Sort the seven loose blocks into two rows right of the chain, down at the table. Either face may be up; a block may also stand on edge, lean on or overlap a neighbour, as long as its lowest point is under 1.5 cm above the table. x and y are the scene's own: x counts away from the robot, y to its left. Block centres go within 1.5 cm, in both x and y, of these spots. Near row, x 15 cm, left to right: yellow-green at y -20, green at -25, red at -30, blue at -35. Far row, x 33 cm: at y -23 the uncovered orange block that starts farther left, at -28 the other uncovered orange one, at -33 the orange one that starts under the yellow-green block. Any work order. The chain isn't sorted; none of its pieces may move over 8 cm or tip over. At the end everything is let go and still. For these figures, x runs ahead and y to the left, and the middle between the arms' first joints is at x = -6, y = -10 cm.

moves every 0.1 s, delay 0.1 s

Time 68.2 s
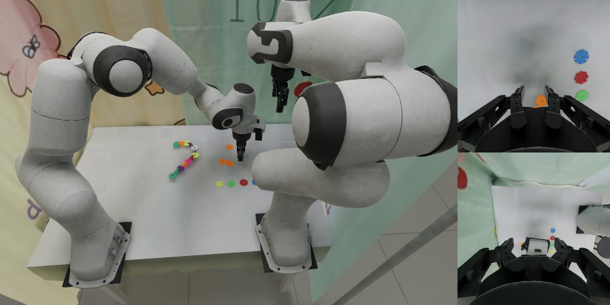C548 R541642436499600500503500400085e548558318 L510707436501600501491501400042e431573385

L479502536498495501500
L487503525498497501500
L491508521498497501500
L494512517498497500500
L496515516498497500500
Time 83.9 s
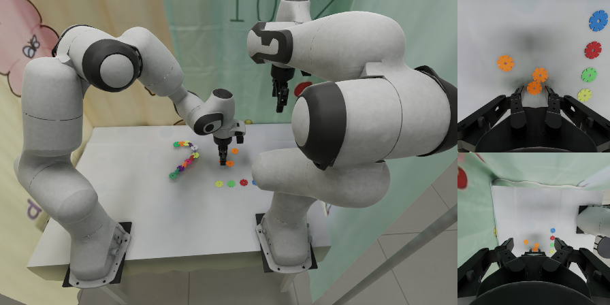C548 R541642436499600500503500400085e548558318 L492713434499600499504499400042e426569384

L499502500
hold
hold
hold
hold
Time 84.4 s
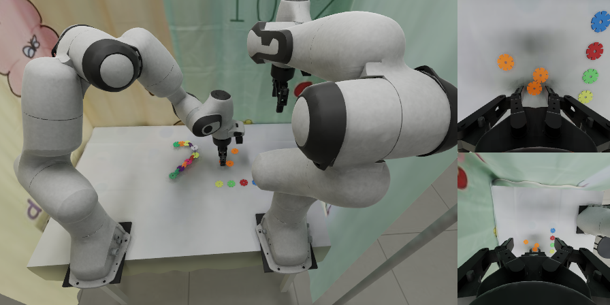C548 R541642436499600500503500400085e548558318 L491713434500600500506500400042e426569384

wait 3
L502502500
L502505501
L503507502
L504509502
L505511502
L505512503
L506513503
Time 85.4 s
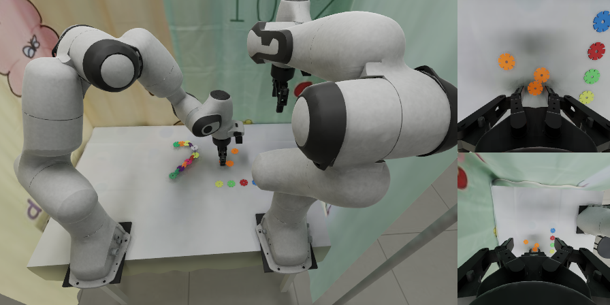C548 R541642436499600500503500400085e548558318 L491714434501600500507500400042e426569384

L507513504
L508512505
L500500500
hold
L500499500
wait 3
L500499500500500500475
L500499500500500500475
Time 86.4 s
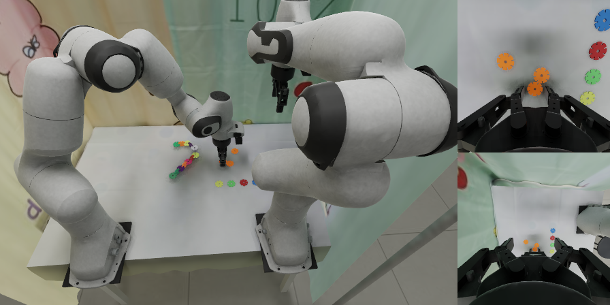C548 R541642436499600500503500400085e548558318 L491715434501600500507500400042e427569384

L500499500500500500475
L499501499500500500487
L499501499500500500487
L499501499500500500487
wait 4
L499495499
L499489499
L499480499
L499471499
L499472499
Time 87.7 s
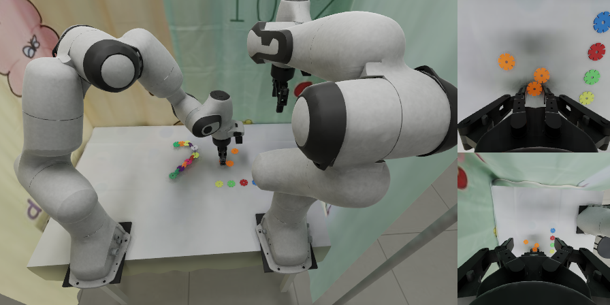C548 R541642436499600500503500400085e548558318 L491713434501600500508500400030e426569384

L498477498
L498484496
L498490495
L498493495
L499494495
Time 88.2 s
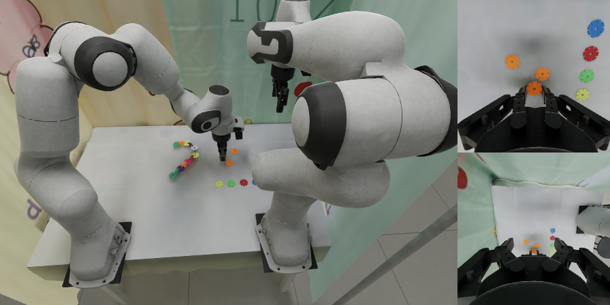C548 R541642436499600500503500400085e548558318 L491708435502600501509501400030e424566381

L499493497
L499494499
L499495501
L498498502
hold
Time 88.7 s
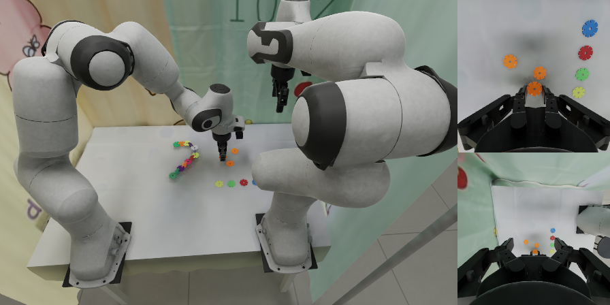C548 R541642436499600500503500400085e548558318 L491706434501600500507500400030e423565380

L499502500
L500502499
L502502499
L502501500
L502501501
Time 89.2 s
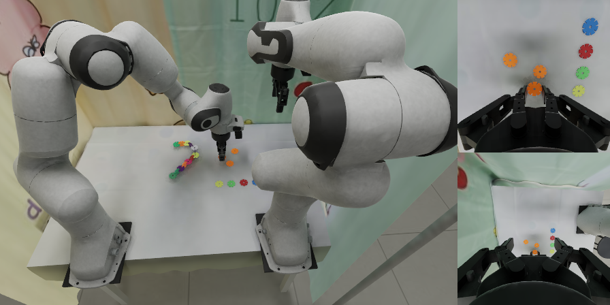C548 R541642436499600500503500400085e548558318 L491707433501600500507500400030e423565381

L501501501
L501501501
L501501501
L501501501
L501501501
L501501501
L501501501
L501501501
L501501501
L503500514
L504499526500499500490
L504499525
L503505530
L503511528499499502490
L504515526
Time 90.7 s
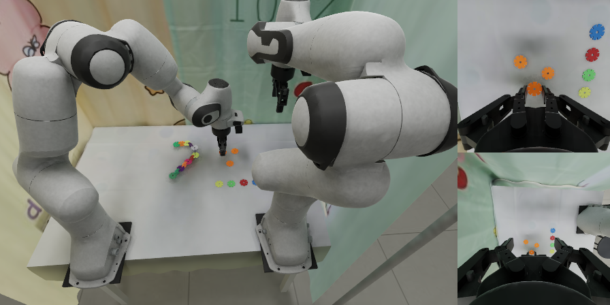C548 R541642436499600500503500400085e548558318 L491705441502600502509501400030e423566382

L504516524
L504515521
L503511516
L502511512
L502511509499500502490
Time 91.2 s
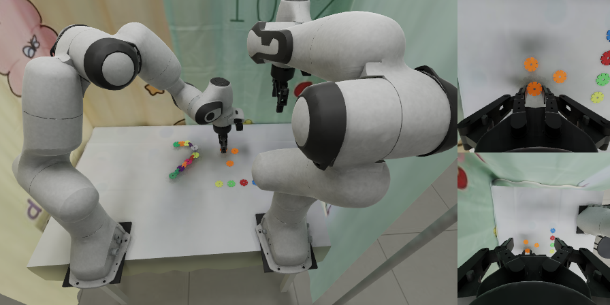C548 R541642436499600500503500400085e548558318 L492708446502600501510501401030e425570386

L501512508
L501514508
L501515509
L501513508
L502511508
